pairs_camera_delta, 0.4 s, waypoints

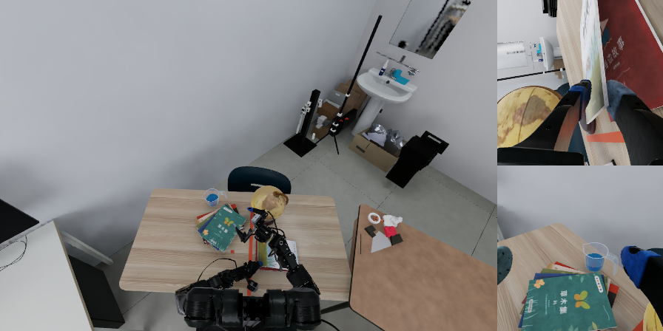R -29 234 984, -77 -48 42, 64 -61 48, 93. L 59 503 1104, 82 -9 56, -34 71 62, 11. Camera 1253, 3 -62 -79

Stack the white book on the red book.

L: position x=+0 y=+13 z=+20 rotation rx=-7.4 ry=-12.7 rz=+9.7 grip=+27
